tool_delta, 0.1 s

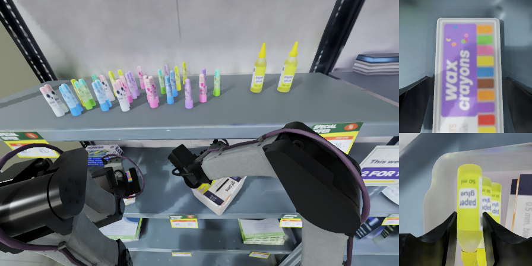R 23 474 429, 37 47 80, 80 28 -53, 29. L -335 538 406, -30 43 85, 94 -1 33, 85. Camera 557, -2 57 82, 100 3 0

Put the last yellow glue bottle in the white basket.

R494496502503497505489 L502501501500501500501
